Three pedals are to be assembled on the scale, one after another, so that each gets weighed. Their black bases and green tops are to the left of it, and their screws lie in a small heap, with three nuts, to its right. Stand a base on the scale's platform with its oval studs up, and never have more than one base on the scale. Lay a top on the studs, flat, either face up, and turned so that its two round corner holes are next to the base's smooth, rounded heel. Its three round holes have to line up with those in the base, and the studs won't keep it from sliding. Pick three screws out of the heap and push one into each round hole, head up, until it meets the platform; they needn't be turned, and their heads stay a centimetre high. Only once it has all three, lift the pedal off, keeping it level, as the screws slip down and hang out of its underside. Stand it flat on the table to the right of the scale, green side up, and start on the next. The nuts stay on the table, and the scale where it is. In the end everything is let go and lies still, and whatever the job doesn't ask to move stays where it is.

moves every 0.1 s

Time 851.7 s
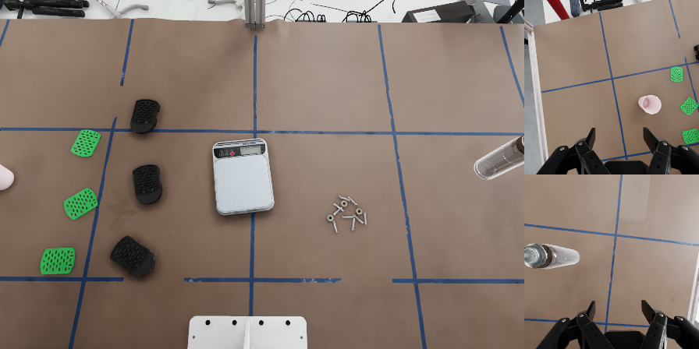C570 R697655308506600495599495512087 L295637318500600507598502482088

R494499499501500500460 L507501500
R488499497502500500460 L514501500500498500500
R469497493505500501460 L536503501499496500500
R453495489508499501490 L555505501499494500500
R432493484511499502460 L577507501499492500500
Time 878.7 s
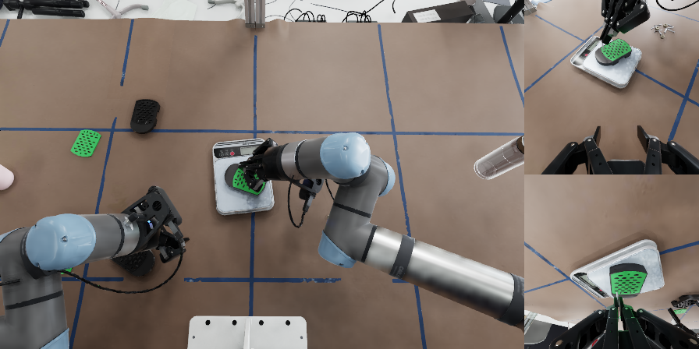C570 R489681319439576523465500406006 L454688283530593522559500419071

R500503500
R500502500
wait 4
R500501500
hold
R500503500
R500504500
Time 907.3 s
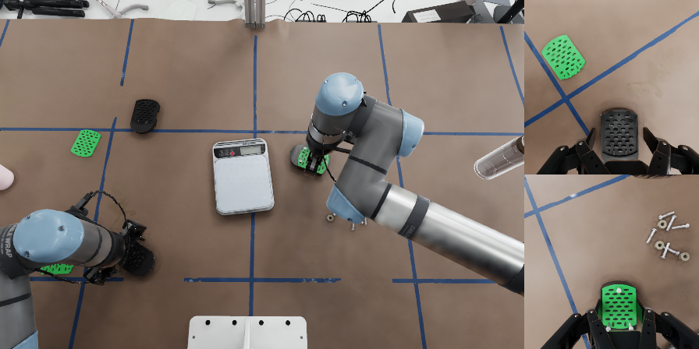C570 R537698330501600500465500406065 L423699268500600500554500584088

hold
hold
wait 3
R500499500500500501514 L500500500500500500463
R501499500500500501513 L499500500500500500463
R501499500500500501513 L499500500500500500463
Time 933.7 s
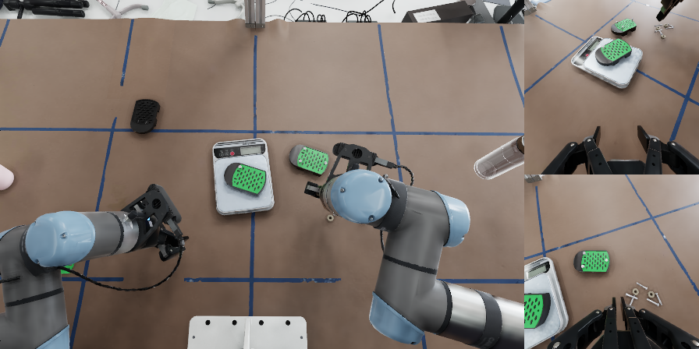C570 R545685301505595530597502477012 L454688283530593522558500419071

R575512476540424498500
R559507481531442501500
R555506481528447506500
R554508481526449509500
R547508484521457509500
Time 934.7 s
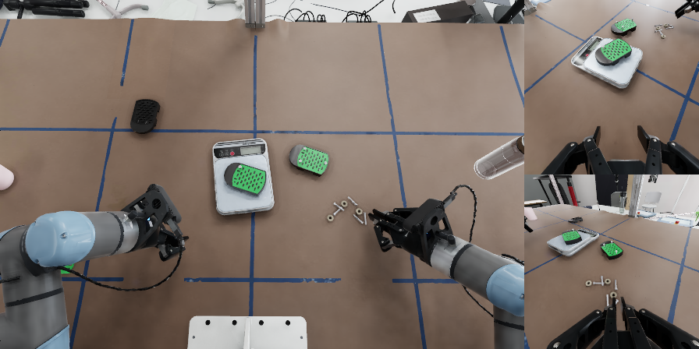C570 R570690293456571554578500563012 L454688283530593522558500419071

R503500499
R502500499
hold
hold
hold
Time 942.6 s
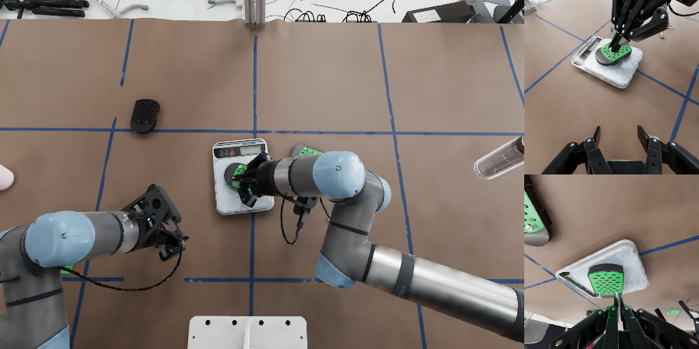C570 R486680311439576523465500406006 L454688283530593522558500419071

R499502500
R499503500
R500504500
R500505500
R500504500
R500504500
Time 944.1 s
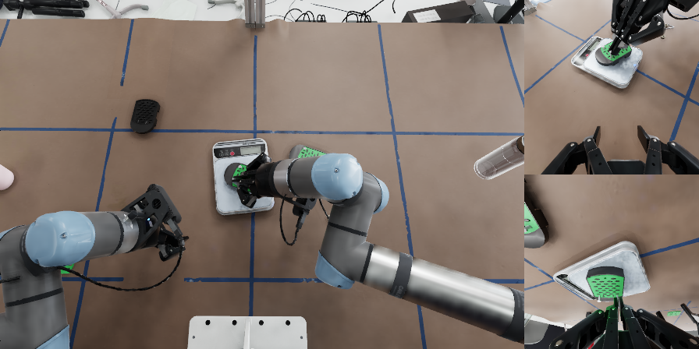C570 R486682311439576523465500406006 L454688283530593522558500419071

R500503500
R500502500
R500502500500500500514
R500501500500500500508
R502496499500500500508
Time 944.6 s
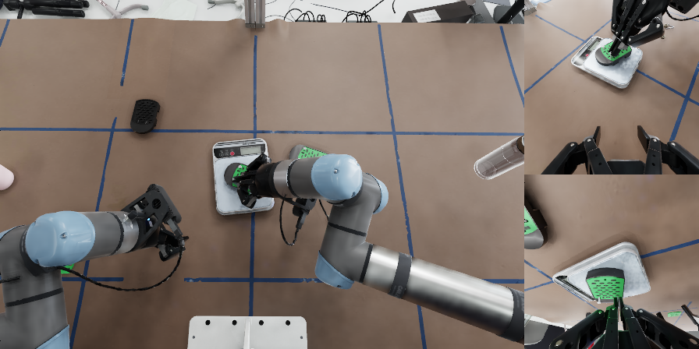C570 R486683311439576523465500406007 L454688283530593522558500419071

R503492499500500500508
R514485498497502493500
R525481498494504485495
R546481499487508469500
R565484499481512456500
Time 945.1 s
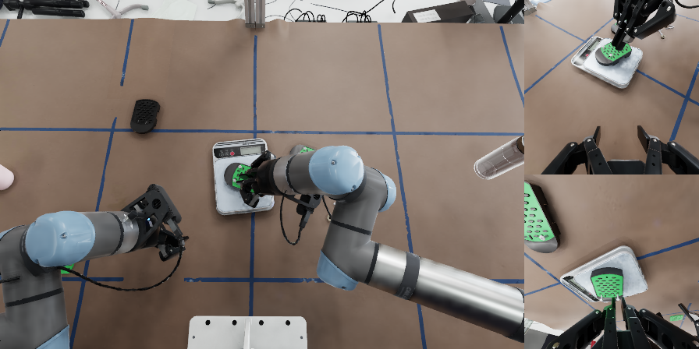C570 R489680310445581521463500407014 L454688283530593522558500419071

R583493499473515443500
R596499497467517435500
R606510496461518429500
R613518495455520425500
R611524493454520427500
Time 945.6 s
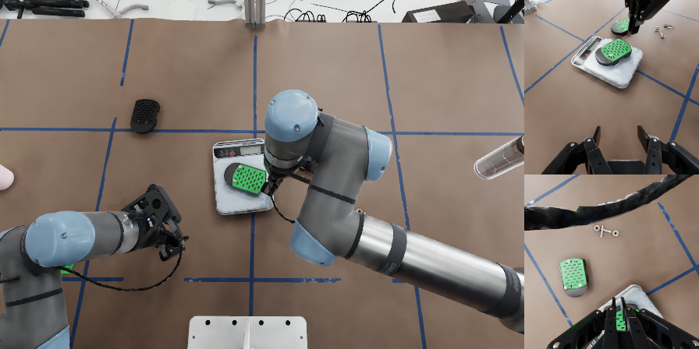C570 R515683311506600497450500414013 L454688283530593522558500419071

R606526492453520431500
R586519492460517444500
R563512493469514459500
R538505495480509475500
R522502497489506486500
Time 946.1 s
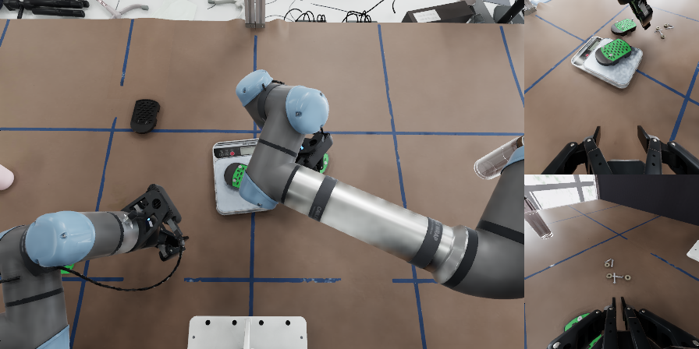C570 R539690309552574458436500423013 L454688283530593522558500419071

R511500499494503493500
R506500500497502497500
R503499501
R502499501
hold
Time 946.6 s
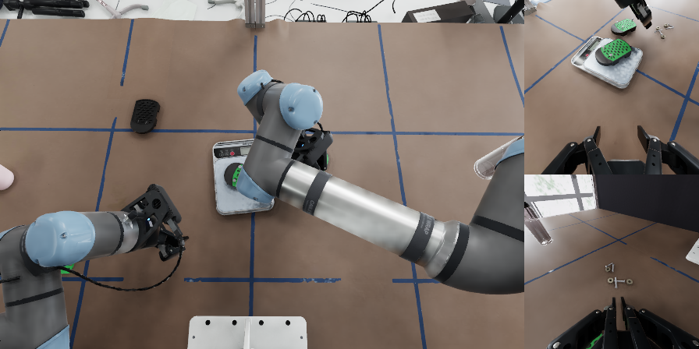C570 R541690308554570454435500424013 L454688283530593522558500419071

hold
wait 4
R503501497
R507502494
R516506486
R525510478
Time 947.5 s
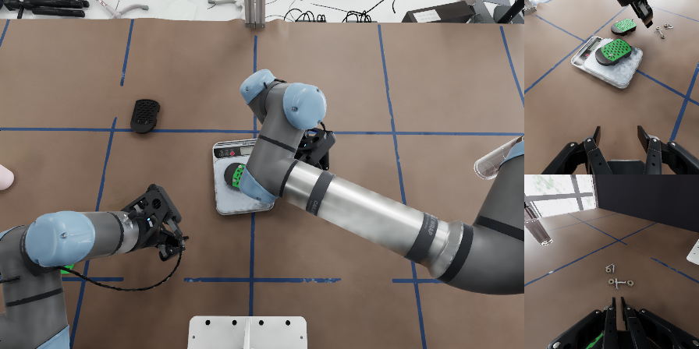C570 R542690308553571454435500424013 L454688283530593522558500419071

R528514474
R530518472
R523518478
R517518483
R510515489
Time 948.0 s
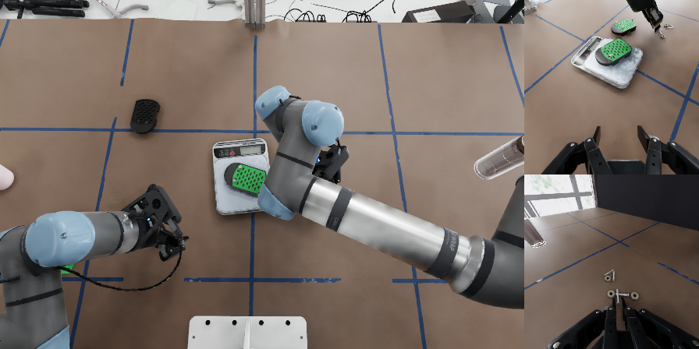C570 R549694301553571454435500424013 L454688283530593522558500419071

R505511493
R503508496
R501505497
R501504498
R501503498
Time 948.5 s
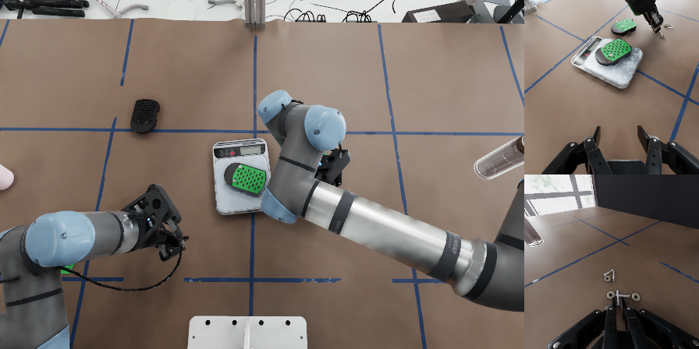C570 R550696300553571454435500424013 L454688283530593522558500419071

R501503498
R501502498
R501502498
hold
hold
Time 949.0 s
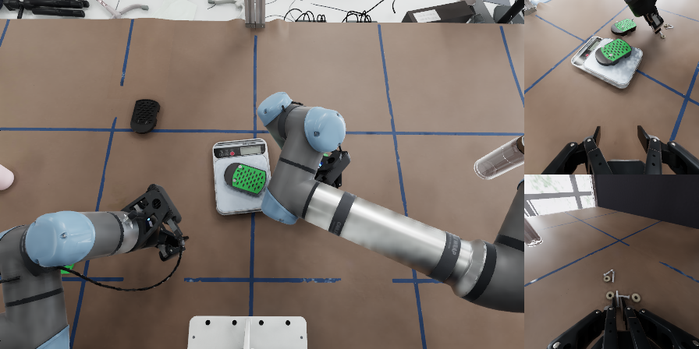C570 R551697300554570453435500424013 L454688283530593522558500419071

hold
hold
hold
R500499500501499500487
R500499500501499500487
R500498500501499500487
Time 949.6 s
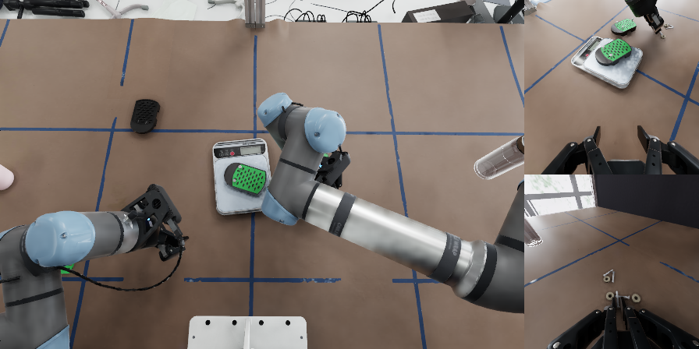C570 R551697300554571454435500424010 L454688283530593522558500419071

R500498501
R497492501502499502493
R494486502504499505493
R479475505512496515493
R466466509519493525493
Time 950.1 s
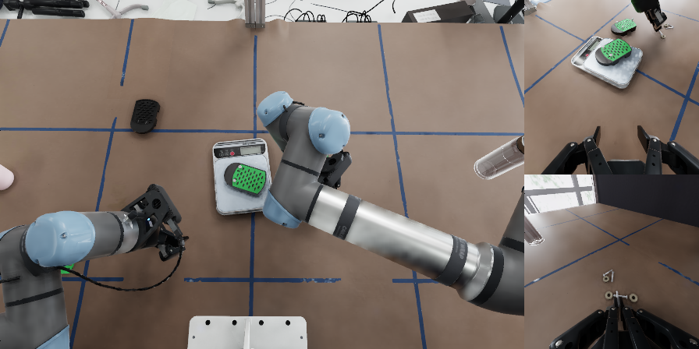C570 R549694300551575458436500423006 L454688283530593522558500419071

R445460514529489540493
R429456518537486553493
R416456519541483563493
R407455519543482570493
R406459518540482573493
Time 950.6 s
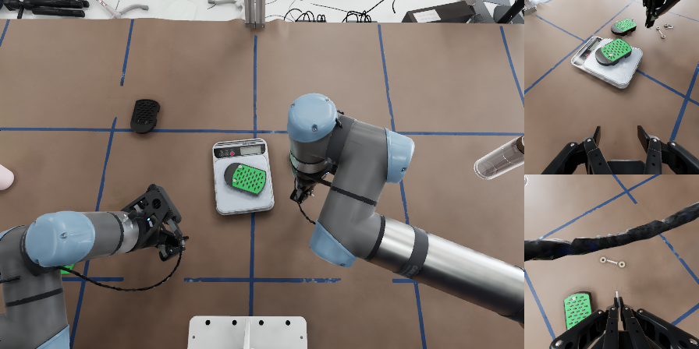C570 R528685306506600496449500414006 L454688283530593522558500419071

R409463516536483572493
R429470511528486558493
R440479509523488551493
R449487507519490545493
R465495504513493532493
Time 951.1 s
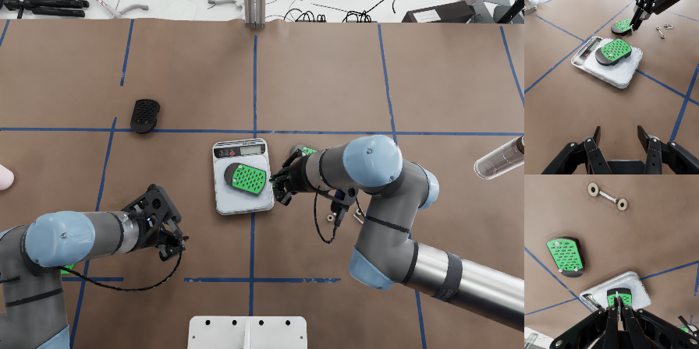C570 R507678310451585520462500408006 L454688283530593522558500419071

R478501502508495521493
R489503501504497512493
R495503501502498506493
R498502501
hold
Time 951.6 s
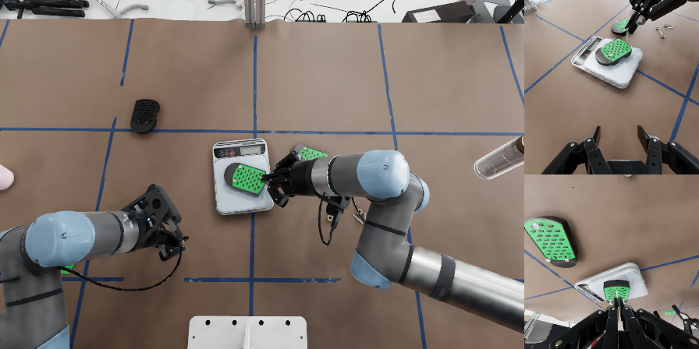C570 R503678310439576523465500406006 L454688283530593522558500419071

hold
hold
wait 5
R500500501501501502493
R500500501501501504493
R499500501502500508493
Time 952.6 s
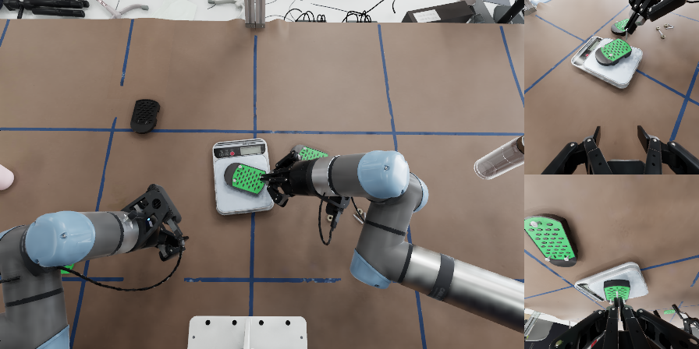C570 R503678311437574523465500406006 L454688283530593522558500419071

R499501500502500511493
R498501499502499512493
R498501499502499511493
R499501499501500508493
R500501499501500505493
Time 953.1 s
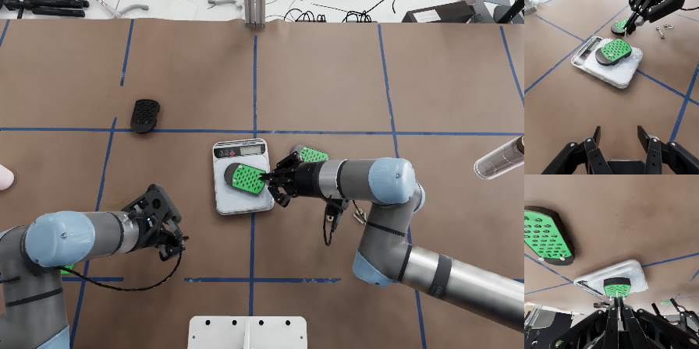C570 R502677311429567524466498406006 L454688283530593522558500419071

R500501498
R500502498
R500502498
R500502499
hold
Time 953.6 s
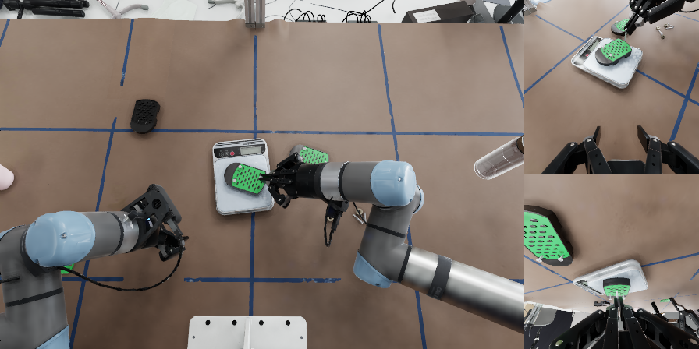C570 R502678311428565525466498406006 L454688283530593522558500419071

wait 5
R500500500
R500502500
R500503500
R500505500
R499506499
R499505499
R499504499
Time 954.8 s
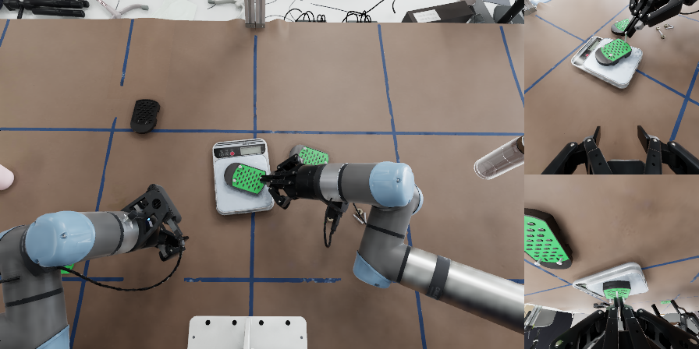C570 R502680311429566525466498406006 L454688283530593522558500419071

R499502500
hold
R499501500
hold
R500502500
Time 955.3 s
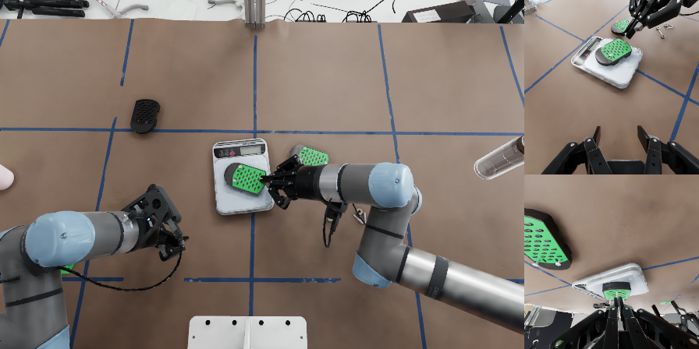C570 R502680311428565525466498406006 L454688283530593522558500419071

R500503500
R500504500
R500505500
R500504500
R500503500
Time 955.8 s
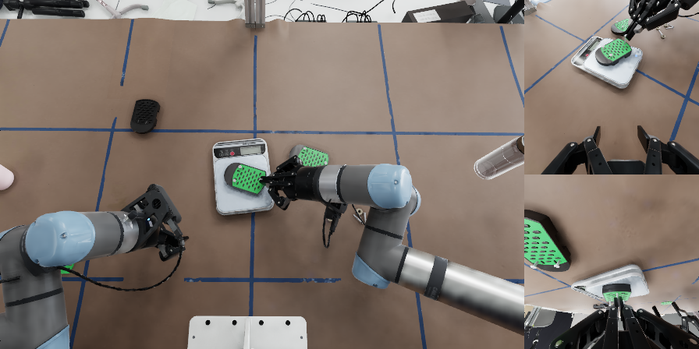C570 R502681311428565525466498406006 L454688283530593522558500419071

hold
hold
hold
hold
hold
R500500500 L498500506500499500516
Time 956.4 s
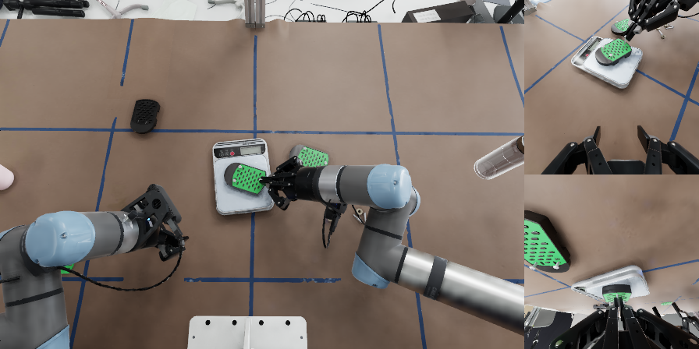C570 R502682311428565525466498406006 L454688283530593522558500419071

R500501500 L495501511499497501516
R500502500 L488501528498492503516
R500502500 L482501544496487504516
R500502500 L474501564494481506507
L468501579493477507500
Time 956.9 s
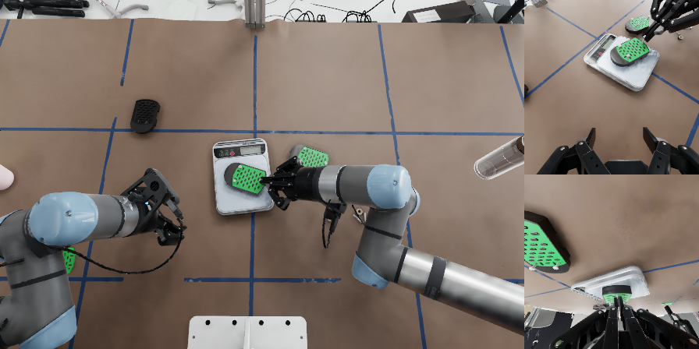C570 R502682311428565525466498406006 L450689293525594522566500425087

R500501500500500500514 L464501589492474508500
R500500500500500500508 L461500596491472508500
R501496500499500500508 L459500599490471508500
R502492499499500499508 L459500600489470507500
R501487500497500494540 L458499600488470507500
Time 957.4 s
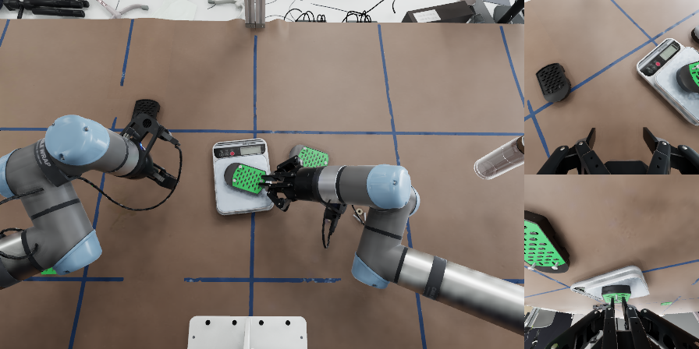C570 R502682310429566524466498406016 L439690321511598517584500446087

R500484501496500488540 L458499601488469506500
R495487503492499476540 L459499601488469505500
R491490504489498465540 L459498601488470504500
R485494506485498455540 L462498593488472503500
R483497507483498449540 L465498586489474503500
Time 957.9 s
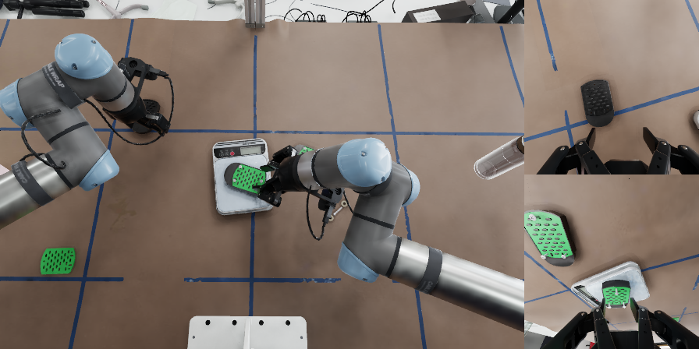C570 R499680311449584517466499406052 L427690351502600507597500475087

R483502506483498449536 L472498568491479502500
R484505506484498450533 L479497552493484501500
R488512504487498458529 L486497534496490501500
R492518503490498468518 L492498521498494500500
R496522501494499479506 L496498512499497500500
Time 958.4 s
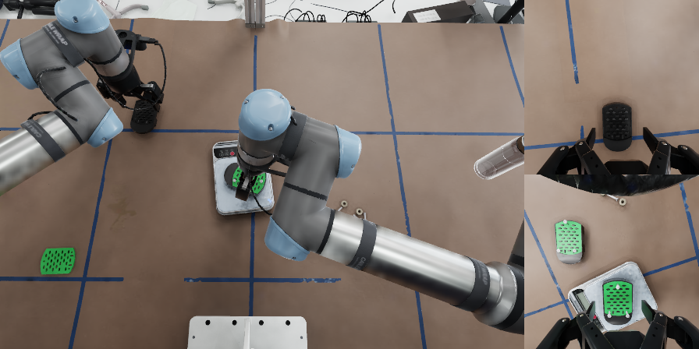C570 R495683313492600503468500405087 L420690365500600500599500490087

R497525500496499488500 L498499506
R499521499498500494500 L499498504
R500517500499500497500 L500498502
R500511500 L500498502
R500506500
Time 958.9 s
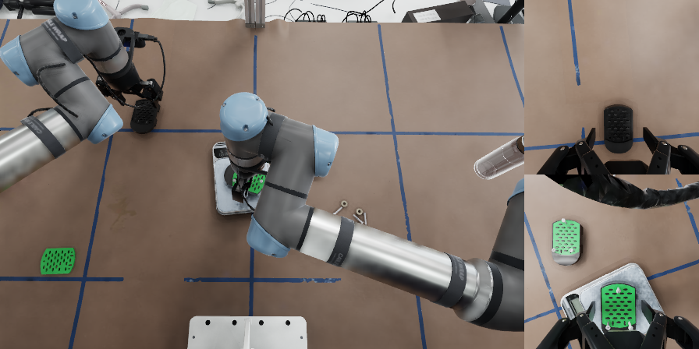C570 R494689313500600500468500405087 L420690367500600500600500491087

R499503500
hold
hold
hold
hold
R500499500500500500463 L500504499
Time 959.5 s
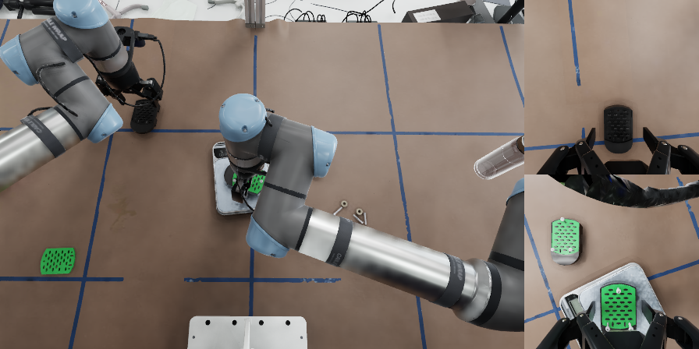C570 R494690313500600500468500405087 L420689367500600500600500491087

R501499500500500500463 L500508498
R501500500500500500463 L500515498
R500500500 L501522497
R500500500500500500471 L501526497
R501500500500500500484 L502528497500501500500
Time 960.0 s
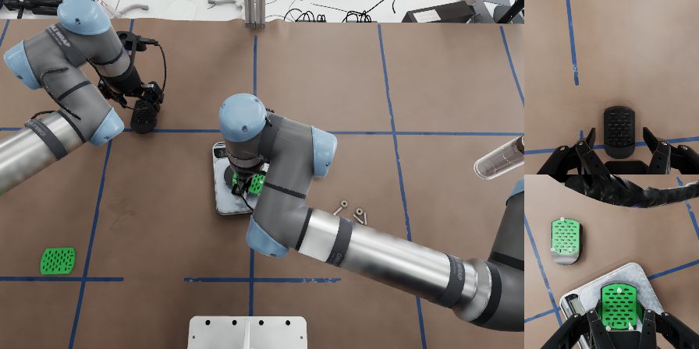C570 R494690313500600500468500405065 L420694367500600500600500491087

R501497500500500500484 L502523497
R501494500500500500484 L502518498
R502487501 L501512498
R503480502 L501507498
R512476511 L501505498
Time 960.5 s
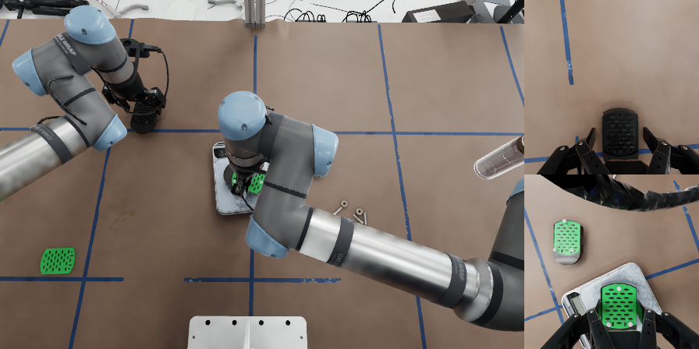C570 R494687313500600500469500405065 L420698366500600500600500491087

R521475520 L501503499
R536480534 L501502499
R549485546 L501502499
R561491557
R568495564
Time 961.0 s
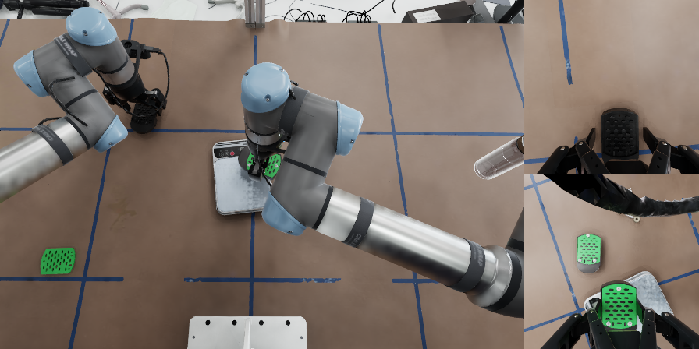C570 R505681323500600500469500405065 L420699366500600500600500490087

R571498567
R574501569
R572507566
R569513564500502500490
R561523556
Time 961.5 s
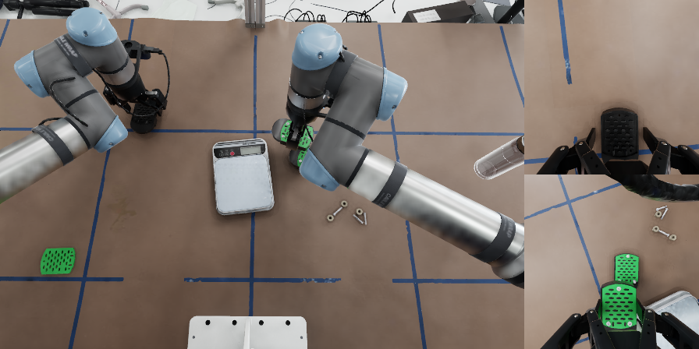C570 R526682343500600500468500405065 L420699366500600500600500490087

R554532550500503500490
R542536538500503500490
R532537529
R522532519
R514528512
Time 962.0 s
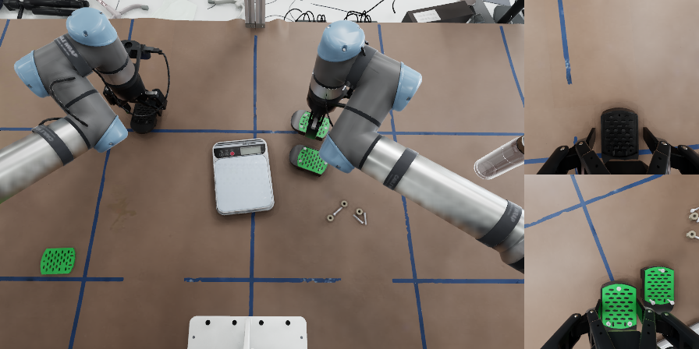C570 R538692354500600500466500406065 L420699366500600500600500490087

R508522507
R504517505
R501512503
R500509501
R499506500
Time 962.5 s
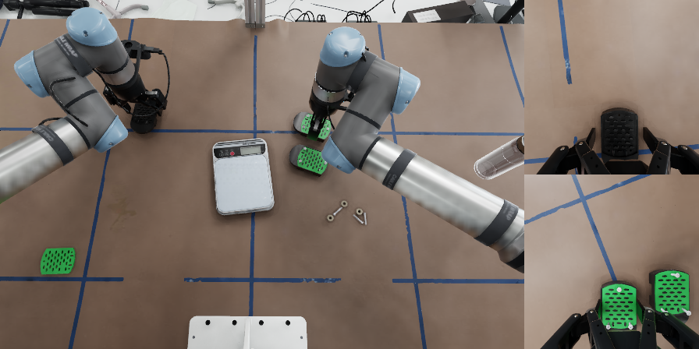C570 R539697355500600500465500406065 L420699366500600500600500490087

R499503500
R499502500
hold
hold
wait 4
R500500500500501500514 L500500500500500500463
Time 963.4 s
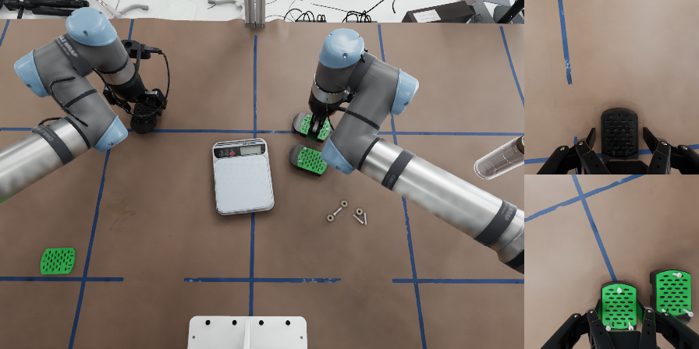C570 R539698355500600500466500406065 L420699366500600500600500490087

R500500500500501500513 L500500500500500500463
R500500500500501500513 L500500500500500500463
R500500500500500500513
R500495500500500500513 L500500500500500500474
R500491500 L500500500500500500485
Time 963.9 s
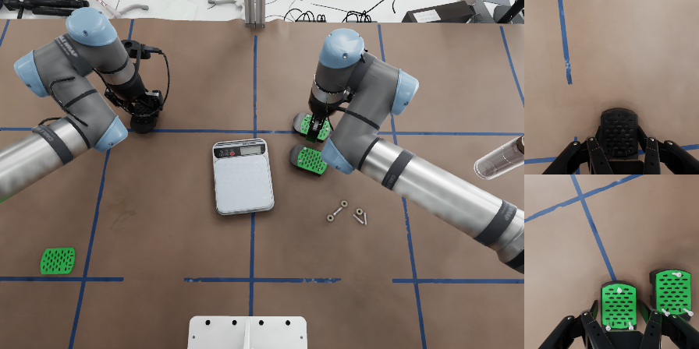C570 R539698355500600500465500406078 L420699366500600500600500490066

R500480497499498499500 L500494500500500500485
R501471495499497498500 L500489500500500500485
R505466480498490493460 L507480495500505500490
R507465465497483488460 L512474490500509500490
R510472440496472479460 L528474478500521500490
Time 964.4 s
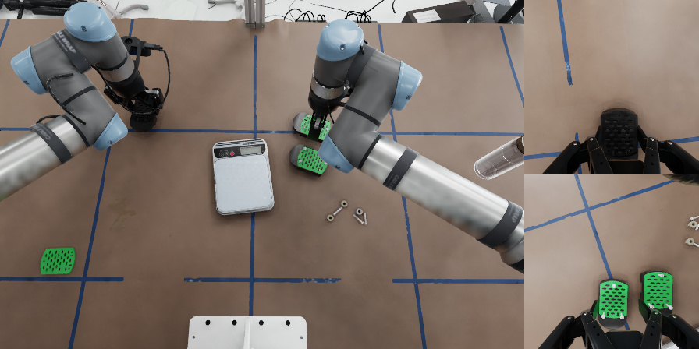C570 R539690351505600499472500404074 L422695365500600500599500487066

R512480418496462472490 L543475468500531500490
R514488403498455466460 L561482455500543500490
R515493394500451463460 L574488445500552500490
R515497390505448461471 L583491439500558501490
R515499388508447461474 L588493435500562501490
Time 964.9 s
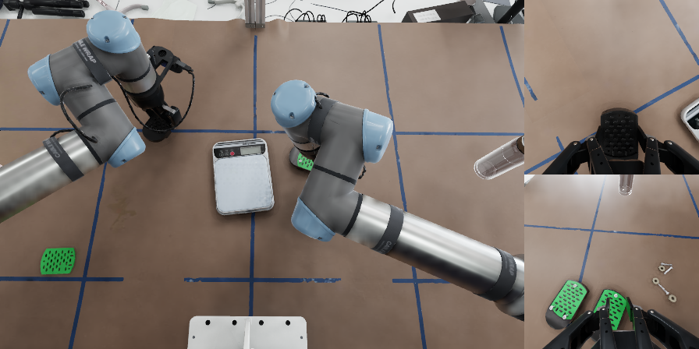C570 R542687322538592508517502402029 L440689352500600500584500445066

R514500395512449464478 L592493434500564500490
R512501402514452467489 L593494433500564500490
R509500422513461475500 L594494433499564500490
R506500440511470481500 L594494432500564500490
R503500462507480488500 L593495433500564500490
